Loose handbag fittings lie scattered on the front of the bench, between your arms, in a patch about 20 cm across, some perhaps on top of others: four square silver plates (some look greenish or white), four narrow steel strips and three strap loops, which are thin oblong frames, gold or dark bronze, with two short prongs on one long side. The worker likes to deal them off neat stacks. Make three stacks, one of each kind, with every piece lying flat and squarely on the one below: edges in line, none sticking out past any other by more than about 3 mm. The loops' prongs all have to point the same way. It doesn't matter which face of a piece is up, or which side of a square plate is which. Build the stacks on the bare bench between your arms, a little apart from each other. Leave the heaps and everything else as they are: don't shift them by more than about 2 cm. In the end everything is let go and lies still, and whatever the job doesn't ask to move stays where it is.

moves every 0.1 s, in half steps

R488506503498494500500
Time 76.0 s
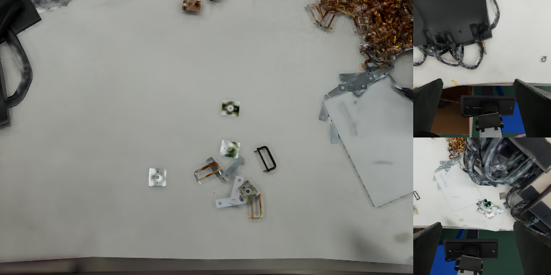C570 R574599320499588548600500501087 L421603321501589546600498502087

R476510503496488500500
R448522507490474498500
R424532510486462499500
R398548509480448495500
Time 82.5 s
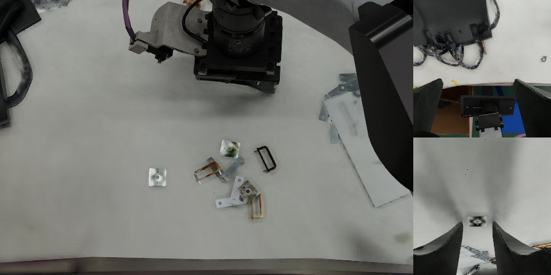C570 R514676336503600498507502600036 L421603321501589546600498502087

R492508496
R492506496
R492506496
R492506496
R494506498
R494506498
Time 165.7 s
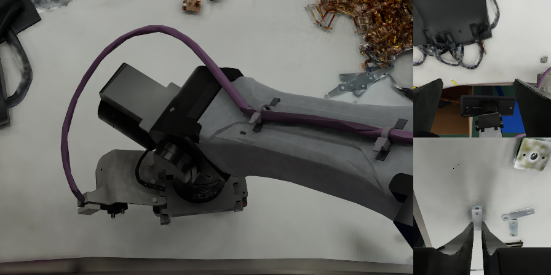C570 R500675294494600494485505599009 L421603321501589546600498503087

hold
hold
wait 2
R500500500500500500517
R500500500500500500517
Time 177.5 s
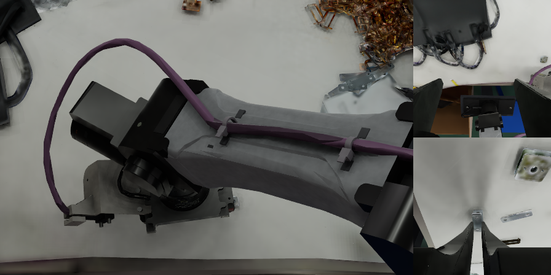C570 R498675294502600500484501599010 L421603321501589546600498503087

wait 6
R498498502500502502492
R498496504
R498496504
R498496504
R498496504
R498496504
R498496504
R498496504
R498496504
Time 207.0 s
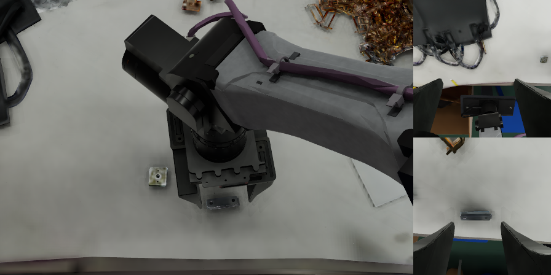C570 R501672296500600498599500516056 L421603321501589546600498503087

R498496500
R498496500
R498496500
R498496502
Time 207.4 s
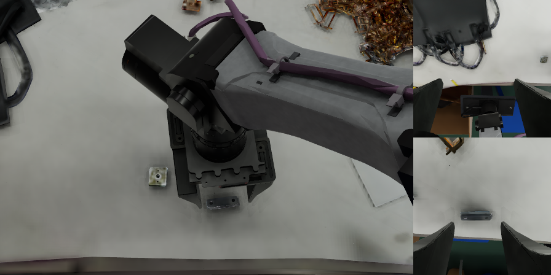C570 R501672296500600498599500515056 L421603321501589546600498503087

R498496502
R498496502
R498496502
R500496502
R498496502
R498496502
R498496502
R498496502
R498496502
hold
R498496502
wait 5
R502504498500498498500
R504510496498498498500
R502516496
R502520498
R502524498
R504526498498498498500
R504528496
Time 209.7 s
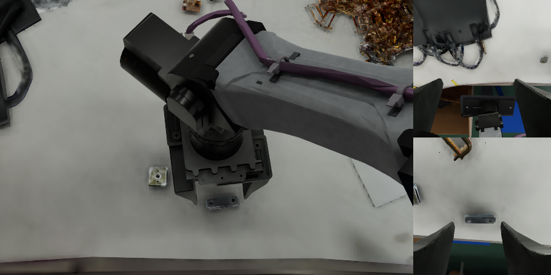C570 R499673297498600500599502515056 L421603321501589546600498503087

R508530494498500496500
R512528491496500494500
R513528487494498492500
R515526487494498492500
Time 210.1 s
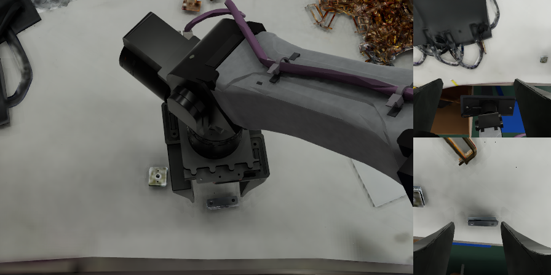C570 R499673298497600501599503515056 L421603321501589546600498503087

R515526487494498492500
R515526487494498492500
R512524489496500494500
R508516494
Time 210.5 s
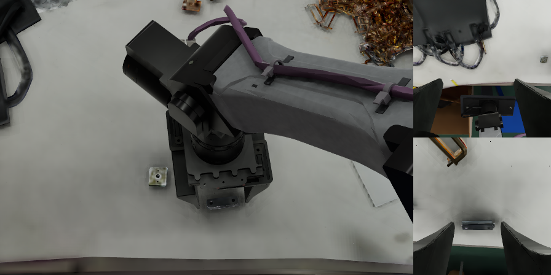C570 R500676296500600499599501515056 L421603321501589546600498503087

R502506498
hold
hold
hold
R498500500500500500478
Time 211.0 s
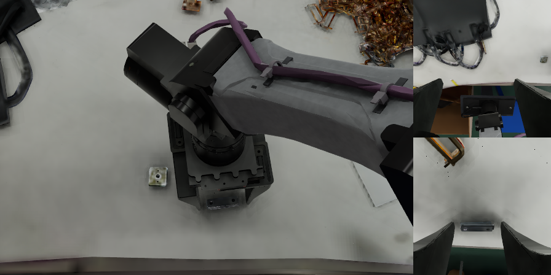C570 R500676296500600498599501515052 L421603321501589546600498503087

R500500500500500500478
R500500500500500500488
hold
hold
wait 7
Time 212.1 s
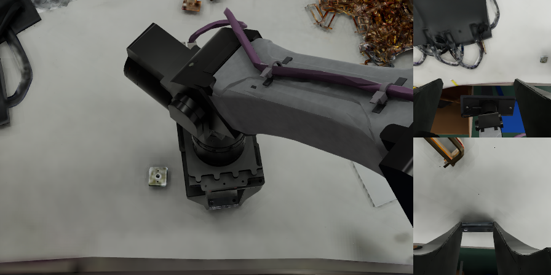C570 R500676296500600498599500515037 L421603321501589546600498503087

R500498500500500500519
R500496500500500500519
R500496500500500500511
hold
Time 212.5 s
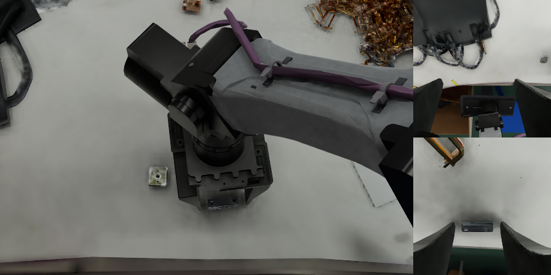C570 R501676296500600498599500515055 L421603321501589546600498503087

R500496504
R498494508500502502500
R500490506
R502486506
R502482506
R498480506
R494470510
R491462514504502504500
R485450521508502508500
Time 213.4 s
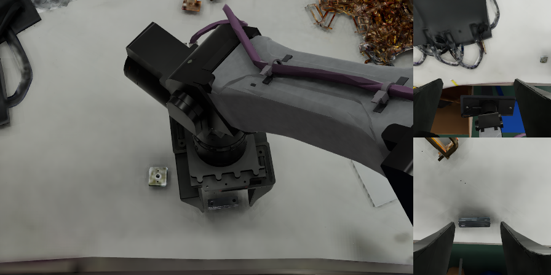C570 R501675295502600497599499515055 L421603321501589546600498503087

R483442523508502510500
R485434517508488510500
R483428513511472512500
R484434509511442512474
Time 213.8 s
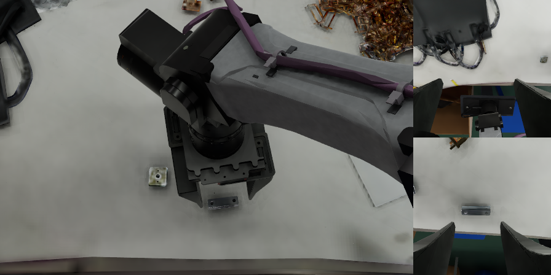C570 R501670296502600496598499518055 L421603321501589546600498503087

R486442505508416510474
R488456503508388508485
R490466504508368506500
R492472504508356506500
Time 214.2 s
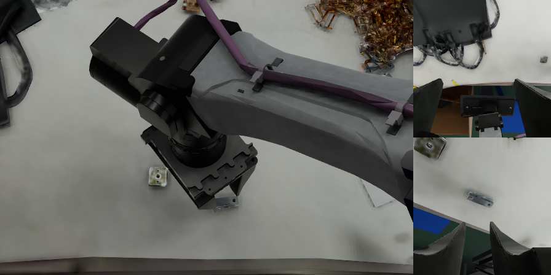C570 R499666294501600498573501568029 L421603321501589546600498503087

R494476504506352504500
R494476508506360504500
R494476510506368506500
R500484508506396504500
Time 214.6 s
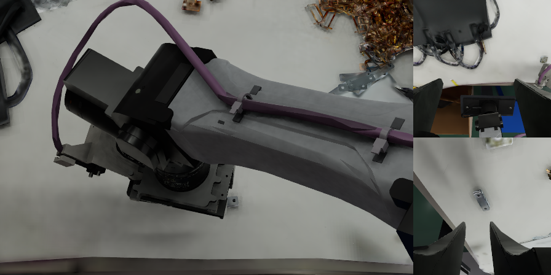C570 R498666293502600498514501599029 L421603321501589546600498503087

R508492504504418502500
R512508501502448500500
R508520504502470500500
R498522508502484502500
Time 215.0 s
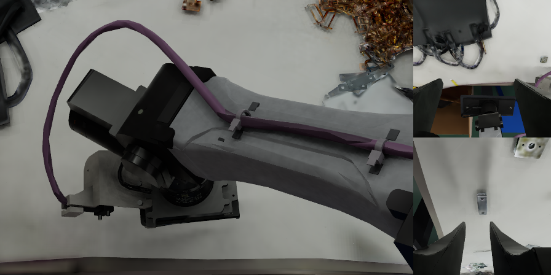C570 R500669293503600498488502599029 L421603321501589546600498503087

R490524510504492504500
R492518508502494502500
R502514502
R506508500
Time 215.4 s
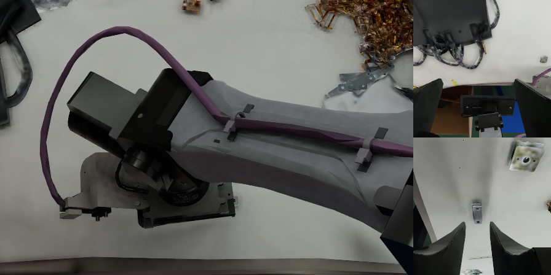C570 R498671294501600499486501599029 L421603321501589546600498503087

R506504500
R504504502
R504504502
R504502502
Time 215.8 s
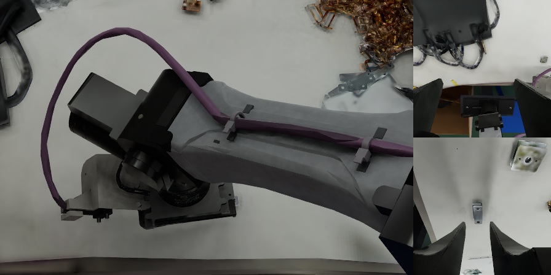C570 R498672294501600499485501599029 L421603321501589546600498503087

R504502502
hold
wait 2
R506506502500504498500
R512512501
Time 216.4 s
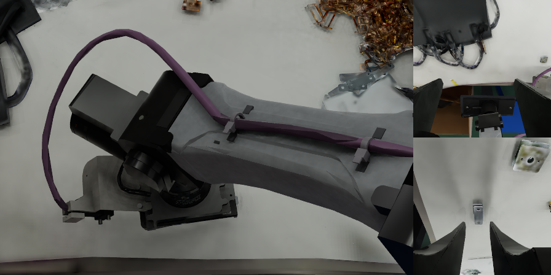C570 R499672294502600499485501599029 L421603321501589546600498503087

R510518502
R504518502
R500514504
R498512504
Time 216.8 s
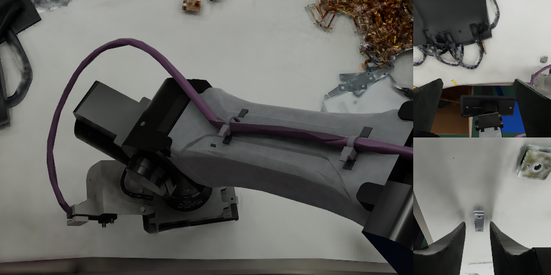C570 R499675294502600499485502599029 L421603321501589546600498503087

R498508504502504502500
R498508504
R500504502
hold
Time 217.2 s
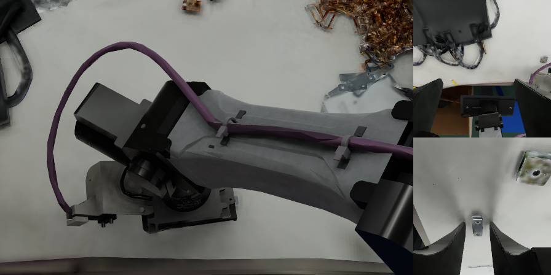C570 R498676294501600499485501599029 L421603321501589546600498503087

hold
hold
R500500502500502500481
R500500502500502500481
R502500502500502500489
